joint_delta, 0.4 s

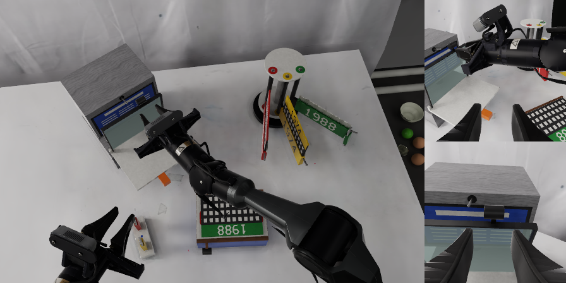R joints 47 121 -88 40 -21 -35, 470 111 235, 84 52 -18, 53 -85 1, 34. L joints -31 35 -31 7 19 -7, 212 164 300, 83 -47 -30, -50 -86 -3, 27. Camera 3 7 944, 47 -3 -88, -11 -99 -2

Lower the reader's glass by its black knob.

R498496494504504498501 L505504499483494518502
